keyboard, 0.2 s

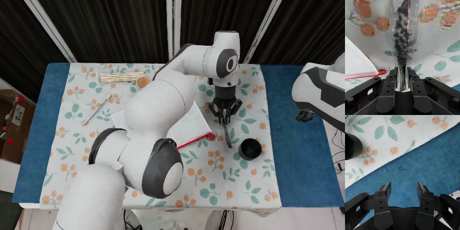R 432 702 301, 2 100 0, 53 -1 85, 45. L 201 834 319, 8 78 -62, 99 -1 12, 16. Camera 873, 0 93 38, 100 0 0

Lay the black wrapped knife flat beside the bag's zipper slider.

R> x1 L> x16
